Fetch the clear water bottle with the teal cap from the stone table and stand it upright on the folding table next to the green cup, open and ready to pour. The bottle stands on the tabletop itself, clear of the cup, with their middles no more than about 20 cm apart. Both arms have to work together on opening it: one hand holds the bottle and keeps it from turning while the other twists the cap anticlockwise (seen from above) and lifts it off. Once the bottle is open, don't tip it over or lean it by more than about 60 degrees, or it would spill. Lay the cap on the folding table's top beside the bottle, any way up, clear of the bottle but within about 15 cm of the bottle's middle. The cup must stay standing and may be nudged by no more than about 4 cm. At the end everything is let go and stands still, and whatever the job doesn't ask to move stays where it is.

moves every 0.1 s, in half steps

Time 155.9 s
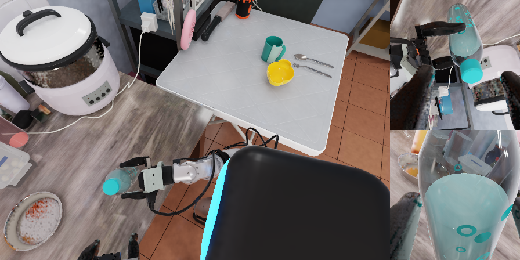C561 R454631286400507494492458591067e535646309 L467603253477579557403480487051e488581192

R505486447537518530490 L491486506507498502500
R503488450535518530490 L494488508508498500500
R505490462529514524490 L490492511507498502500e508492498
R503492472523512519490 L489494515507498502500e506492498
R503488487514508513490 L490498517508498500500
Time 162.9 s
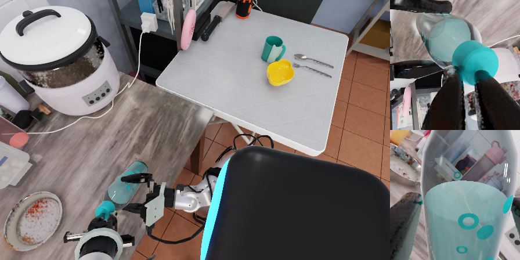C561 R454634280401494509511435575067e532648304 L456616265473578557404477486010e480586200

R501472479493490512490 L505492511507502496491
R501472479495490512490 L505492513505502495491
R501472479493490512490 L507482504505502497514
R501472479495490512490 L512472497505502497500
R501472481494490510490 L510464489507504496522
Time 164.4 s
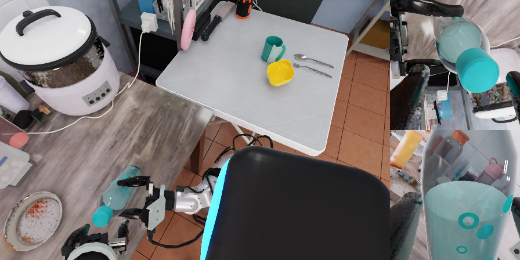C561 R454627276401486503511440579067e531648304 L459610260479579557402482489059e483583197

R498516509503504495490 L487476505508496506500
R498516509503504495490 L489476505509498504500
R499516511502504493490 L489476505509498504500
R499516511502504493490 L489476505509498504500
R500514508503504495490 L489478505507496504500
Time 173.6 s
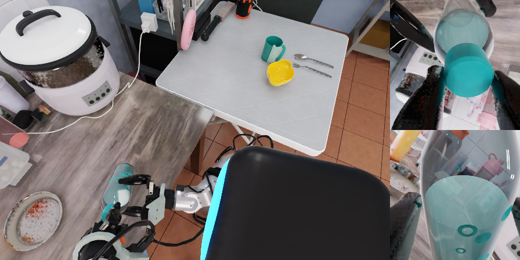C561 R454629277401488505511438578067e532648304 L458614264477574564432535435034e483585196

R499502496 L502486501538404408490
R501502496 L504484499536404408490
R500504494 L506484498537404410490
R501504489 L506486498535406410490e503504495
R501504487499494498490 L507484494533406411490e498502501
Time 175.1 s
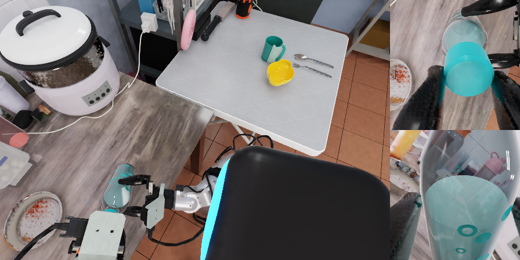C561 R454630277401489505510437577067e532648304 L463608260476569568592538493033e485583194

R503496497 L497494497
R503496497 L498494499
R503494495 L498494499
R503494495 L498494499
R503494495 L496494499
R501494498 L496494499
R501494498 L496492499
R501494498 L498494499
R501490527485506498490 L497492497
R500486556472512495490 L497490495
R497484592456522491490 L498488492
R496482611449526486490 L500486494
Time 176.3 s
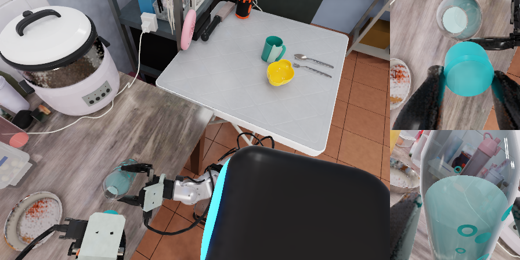C561 R454628288401496515516451586067e533648303 L463608260477570568592538493033e486584193

R496480621445528485490 L502486499506502500490
R500482626445528485490 L503490503511504501490
R513486621452530490490 L503494512517506502490
R524488618457532493490 L505496517521508503490
R543494611470538497490 L506494523524510504490
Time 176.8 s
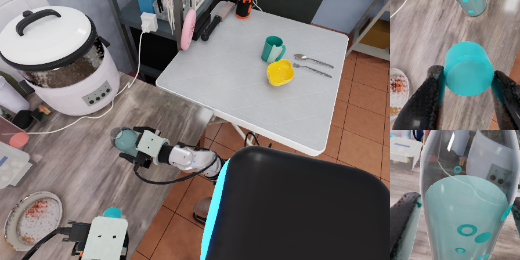C561 R455625314408512538536482592067e526648298 L464608261479564574592538493033e487585191

R557494607480544501490 L507494525526510504490
R566494603488548503490 L507492527526510506490
R570490602491548506490 L507492527526510506490
R573488605494550508490 L509494535529512507490
R572484603494550508490 L509498541532514510490
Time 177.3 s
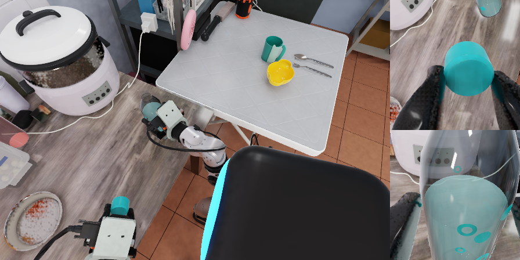C561 R473625343433518572573494569067e524648298 L467610268485547587592540494033e487591190

R571480599496550509490 L511502557536518513490
R571486599496550507490 L511506565539520517490
R581492591497552503490 L512506571542520518490
R589488582501554502490 L508508572542518520490
R599488569504554501490 L510510572540518521490
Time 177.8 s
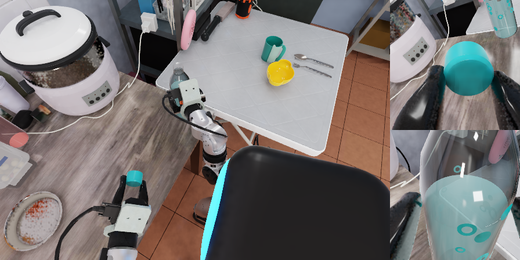C561 R494624364471521593596499529067e521646301 L471614284497515599588548495033e481606197

R603488562504556501490 L510514572540518521490
R606486559506556500490 L510516570540518521490e496586571
R606484559506556500490 L512518571540520521490e504582580
R604484560508554498490 L511520567537520522490
R600482559508552498490 L512520563535520522490
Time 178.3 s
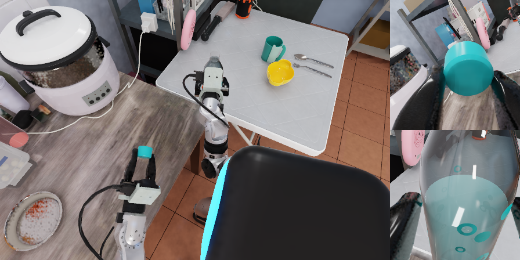C561 R521625377518521596598499482067e520644305 L474618301510482598583556502033e481624214

R579482548508542498490 L513522548528516520490
R560482540506532498490 L512520538521514517490
R527484524506514498490 L509512520509510512490
R502480516508502498490 L508506506502506508490
R488480509508494498490 L506502498500504506490
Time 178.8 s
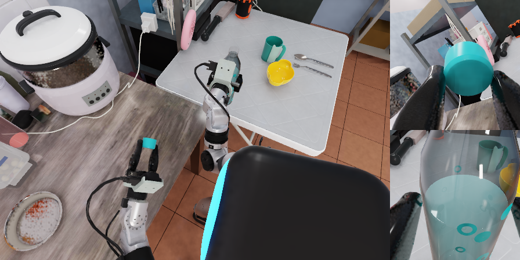C561 R534625382539522590592498461067e520642308 L474621308517470594579561505033e483628226

R484478508508492498490 L508500500500504506490
R484478508508492498490 L506500500499504504490
R483478506508492498490 L509498502499504504490
R483478506508492498490 L509498502499504504490
R483478506508492498490 L509498502499504504490
R484478508508492498490 L509498502499504504490
R484478508508492498490 L509498502499504504490
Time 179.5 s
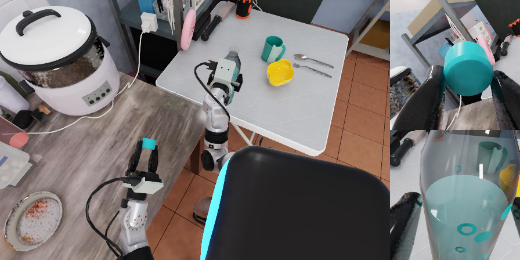C561 R534625382539521590592498461067e520642308 L474621308517470594579562505033e483628226

R485482506506492498490 L509498502499504504490
R487484505506494498490 L509496502499504504490
R487484505506494498490 L511496501499504504490
R487484505506494498490 L511498501499504502490
R485484506506494498490 L511498501499506504490
R487484505506494498490 L506500500499504504490
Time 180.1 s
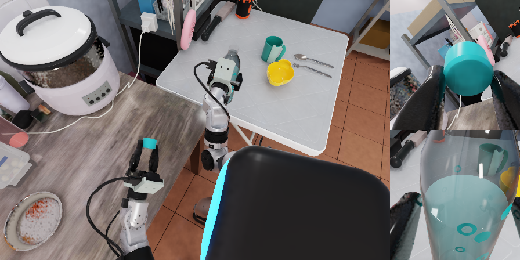C561 R533624382539520590592498461067e520642309 L474621308517470594579562506033e483628226

R488488503504494499490 L506500500499504504490
R491490504504496499490 L509498502499504504490
R491490504504496499490 L509498502497504503490
R493490504504496499490 L509498502499504502490
R491490504504496499490 L511496501499506504490
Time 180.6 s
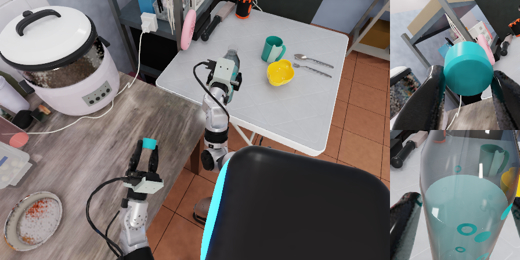C561 R533624382538520590592498461067e520642309 L474621308517471594578562505033e483628226

R492490502504496499490 L509498502499504504490
R492490502 L509498502
R493490504504496499490 L509498502
R493490504 L511498501499506504490
R493490504 L509498502499506502490
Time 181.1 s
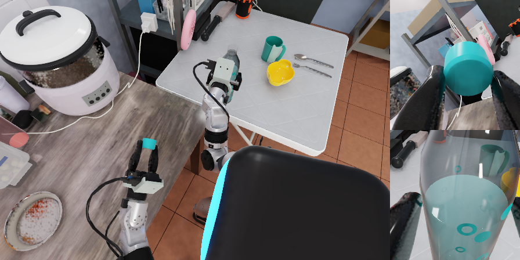C561 R533624382538520590592498462067e520642309 L474621308517471594578562505033e483628226

R493490504 L509498502499506502490
R493490504 L509496502
R493490504 L509494502
R494494502 L509494502
R496496501 L509494502
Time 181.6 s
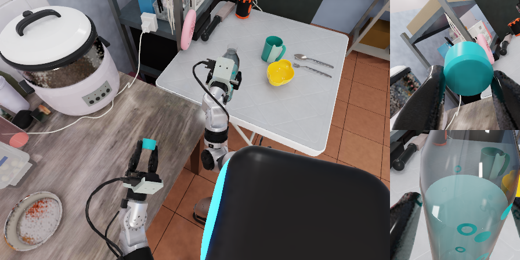C561 R533623383538518591592498462067e520642309 L474622308517471594579562505033e483628226

L509494502
L509494502
L509494502
L509496502
L506496500
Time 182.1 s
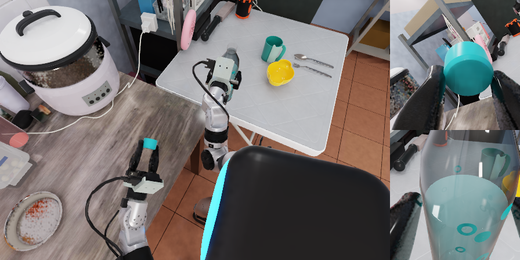C561 R532623383537518591593498462067e521642309 L475621308518472594578562504033e483628226

L502496501
L502498501
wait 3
R522504519502498499490
R543506538504494499490
R569510559506494500490
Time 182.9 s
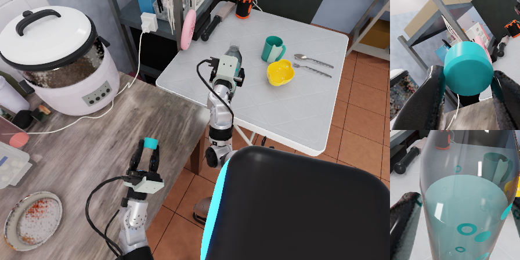C561 R537623387535516592594497465067e525642311 L475621308519471594578563503033e483628226

R579514566507494502490
R583516574509494502490
R585516573509494502490
R589514574509494502490
R591512573509494502490
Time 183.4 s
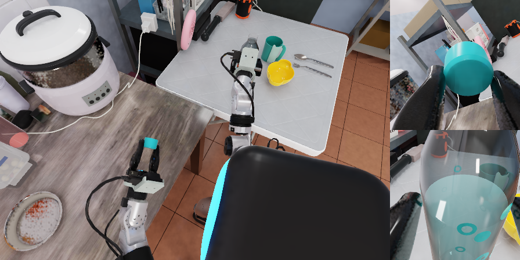C561 R554627403529512595596497471067e539640318 L475621308519471594578563503033e483628226

R590510570511494501490
R590512568511496501490
R574522553509498504490
R560530538509500504490
R541538522505500503490
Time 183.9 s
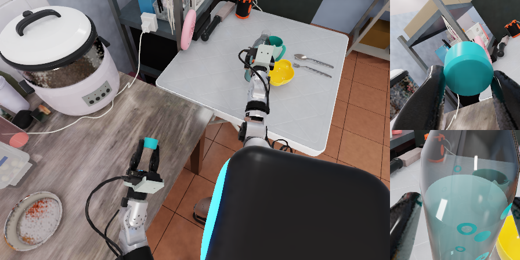C561 R567634416524509597597498476067e548632324 L475621308519471594578563503033e483628226

R535532514506502500490
R524522506506504500490
R519512501508504500490
R514514498
R512520499
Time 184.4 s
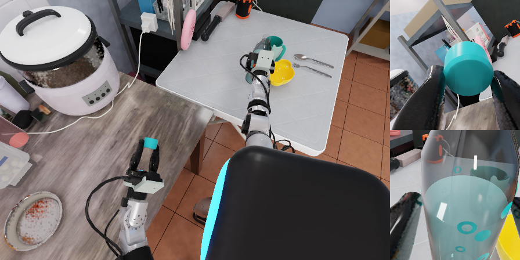C561 R570638417524504597597499476067e550627327 L475621308519471594578563503033e483628226

R512518497
R509518496
R509518496495502503490
R509518496495502503490
R509518496495502503490
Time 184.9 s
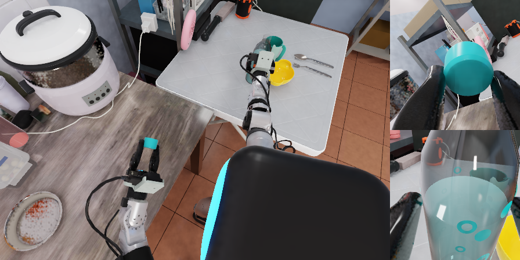C561 R570638417524503597597499476067e550624329 L475621308519471594578563503033e483628226

R509518496495502503490
R510518497493502504490
R510518497493502504490
R510518497493502504490e501510496
R509518496495504503490e501510496
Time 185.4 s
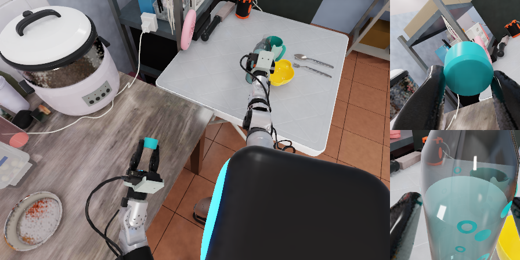C561 R570638417524503597597499476067e550624329 L475621308519471594578563503033e483628226

R509518496495504503490e501510496
R509516496494502502490
R508516498494502502490
R509518496494502502490
R509518496495502503514
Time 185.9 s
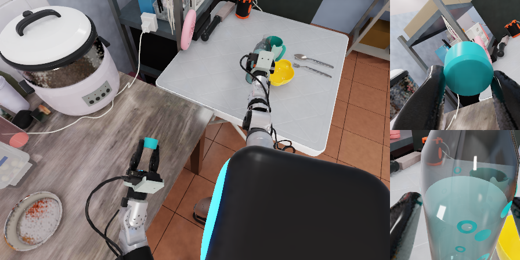C561 R570638417524503597597499476067e550624329 L475621308519471594578563503033e483628226

R509518496495502503512
R510518497493502504510
R510516497494502502500
R510516497494504502500
R509516496494504502500
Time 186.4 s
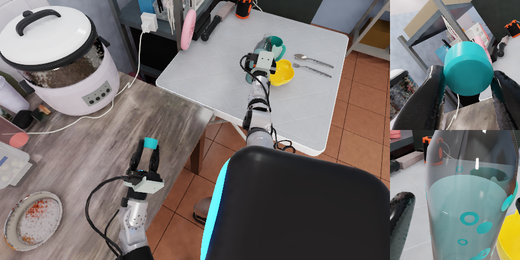C561 R570638417524503597597499476077e550624329 L475621308519471594578563503033e483628226

R510516497494502502500
R508514498495502503500
R510516497495502503500
R506512482494502502500
R504508466494502502500
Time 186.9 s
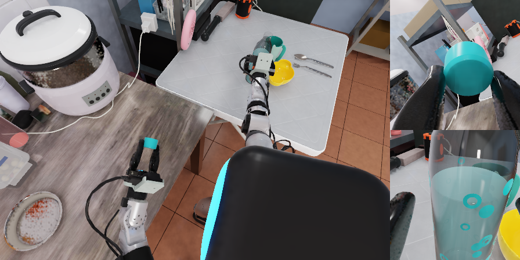C561 R569641416523505597597499477077e550628326 L475621308519471594578563503033e483628226

R503490454
R507472457
R505488447497506503500
R505492441497506503500
R480490437495502503500
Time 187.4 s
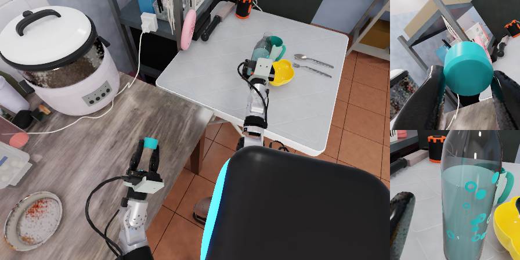C561 R566636407522503597597500478077e547641316 L475621308519471594578563503033e483628226

R455484439495498503500
R414488448493480506500
R387492455494466508500
R367498464493452512500
R358502471491444515500
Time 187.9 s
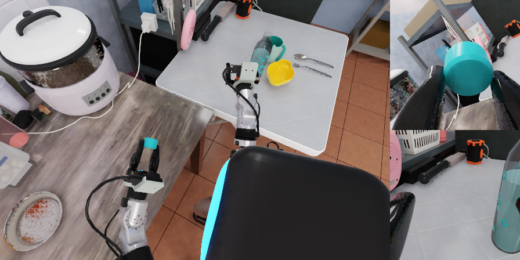C561 R542630396500503600600506500077e542647308 L475621308519471594578563503033e483628226

R355506474490442517500
R355510474488442518500
R367514464487438520500
R379516455485436521500
R400516441482432525479
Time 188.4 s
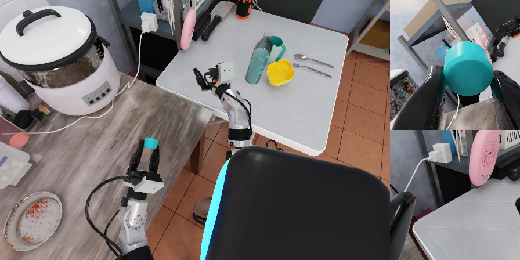C561 R510628389453503588587520545073e539647309 L475621308519471594578563503033e483628226

R414520431479430530479
R425522424477428533489
R430520423477430533500
R432520422476428533500
R432516422477428533500
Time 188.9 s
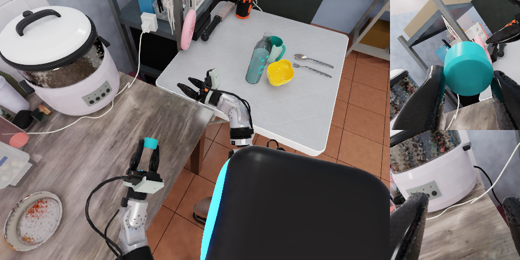C561 R491629372413494549543543580057e541646309 L475621308519471594578563503033e483628226

R444514413473428530500
R456510404470430528500
R477504386465428524500
R492498374459428519500
R503492367458426515500
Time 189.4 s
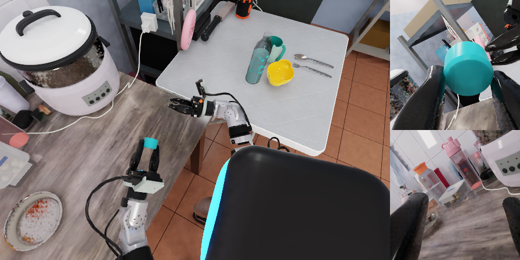C561 R482629351401483504493560580057e543646310 L475621308519471594578563503033e483628226

R506484364459426517500
R509486366459428517500
R509484367459428517500
R510486388464440511500
R509488409470450510500
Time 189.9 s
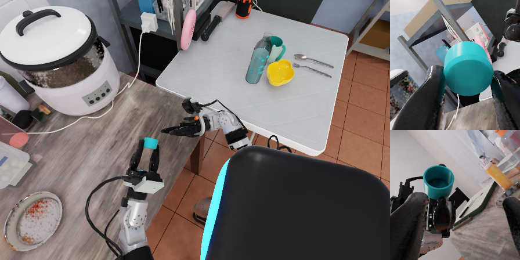C561 R481625319416467456448573544057e544647308 L475621308519471594578563503033e483628226

R510492450479472506500
R507498480486488502500
R508498498490498501500
R507498502490500503500
R507498504490500501500
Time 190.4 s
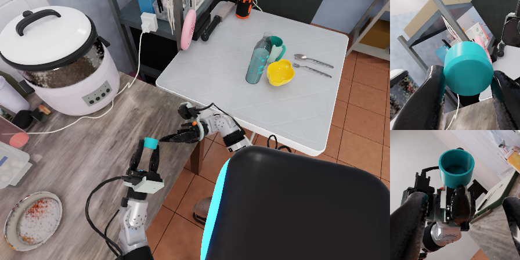C561 R481624314421464450443574536057e544647307 L475621308519471594578563503033e483628226

R505500505490500501500
R506500507492502500500
R506500507492502500500
R506500507492502500500
R506500507492502500500
R506500507492502500500
R506500507492502500500
R506500507492502500500
R506500507492502500500
R503500505
hold
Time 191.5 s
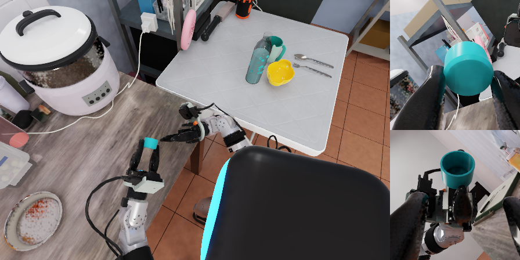C561 R482624314421462451443575534057e544647307 L475621308519471594578563503033e483628226

hold
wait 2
R490488494
R478478487
R470470479
R467470476
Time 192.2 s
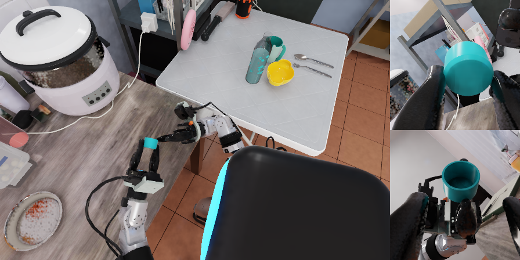C561 R478621313421461453443576533057e539648306 L475621308519471594578563503033e483628226

R467476476e474500496
R467480476e483500498
R474482478
R477486483
R487492489502498501460
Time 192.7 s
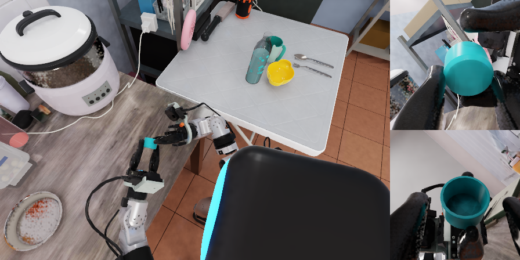C561 R472617309420462453444576533050e535648305 L475621308519471594578563503033e483628226

R494494491502498501460e503498503
R498496492502498499460
R497498495502500499467
R497498495500498500467
R497500495500498500467
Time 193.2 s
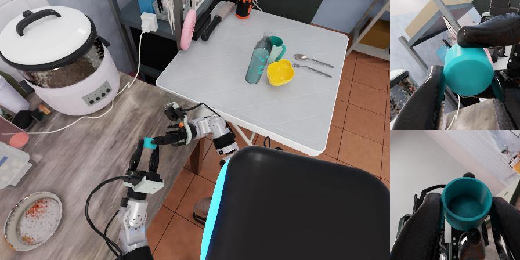C561 R472617309420462453444576534034e535648305 L475621308519471594578563504033e483628226

R498500494
R498500494
R498500494
R498500494
R498498494
R498498494
R498498494
R498500494
R498500494
R499500496
R499500496
R499500496
R499500496
R499500496 L500500500500500500522
R499500496 L500500500500500500522
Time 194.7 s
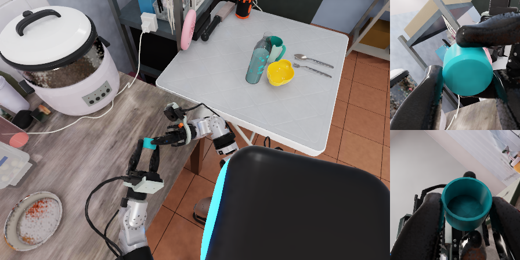C561 R472617308421462452444576533034e535648305 L475621308519472594578563503044e483628226

L500500500500500500518
hold
hold
hold
hold
hold
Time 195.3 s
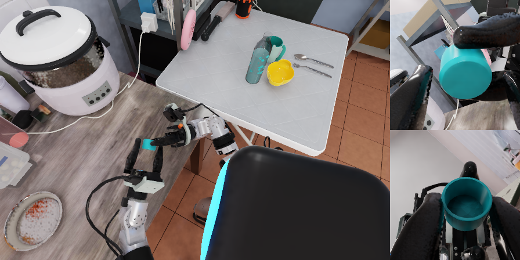C561 R472617308421462452444576533034e536648306 L475621308519472594578563503054e483628226

hold
R516502521 L495504483
R531506540 L493508467
R543516561503506497490 L490512445500498500500
R543520571503514497490 L487514435499496496500
R532524583514534492490e557482522 L478514425497490490505
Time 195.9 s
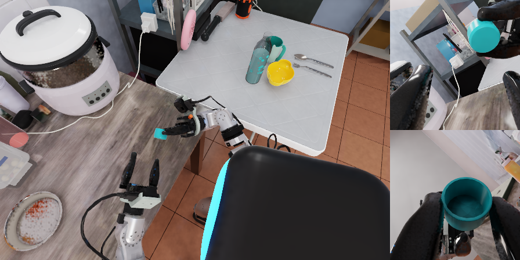C561 R478619317419465453446575537034e542645311 L473624300517473595578563504054e483629219

R517526591524552488490e547490506 L474510422494484485505
R510526595531564486490 L468510417491478480508
R508522595536568487490 L464508416490474476506
R507530599537572482490 L462508417489474474508
R508530601538572480490 L462508417489472474506
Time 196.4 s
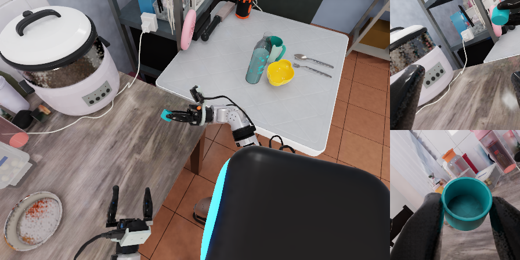C561 R480626339402484493484566573034e549646309 L466628279495482598585551513068e488625199

R513530600536572478490 L459510415489472474509
R520530600535572474490 L459512415488472476506
R538532600529572468490 L465508430491476480506e532476455
R552532598523570461490 L473506443494480483500e528482466
R564532597518570456490 L483502467496488491500
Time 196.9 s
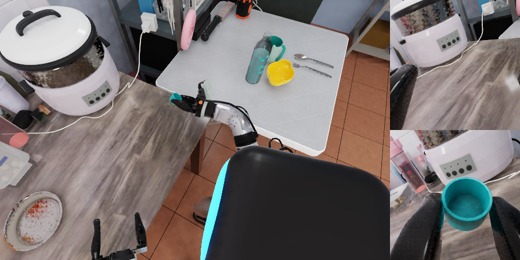C561 R487633361409503542539546580034e548647306 L459630264476492597589539525077e495620188

R570532595515570455490 L489500482497494497500
R574534594513570453490 L494502493
R574532593511570454490 L496502493
R588536585505566455490 L496504493
R604540574500562459490 L496504493
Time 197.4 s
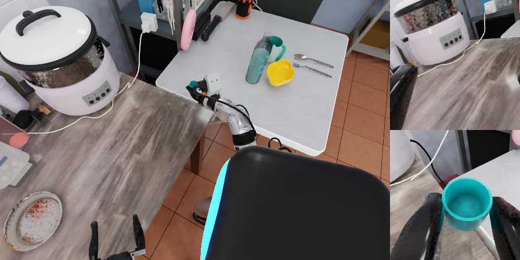C561 R501639379442521578581523554034e547647307 L459630263475492597589538526077e495619187

R626550564489560464490 L496504493
R641550558483558467490 L496504493
R648550553480556470490 L496504493
R651552550480556472490 L497504495
R654560545480552478490 L497502497
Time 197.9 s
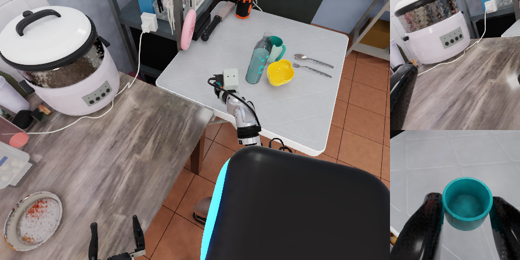C561 R528650391485540590599505514034e548645310 L459630263474493596589538526077e495619187

R653564541482548486490 L497502497
R646564537485544491490
R639564532486540495490 L498502499
R603558529490528494490
R569552528495516495490
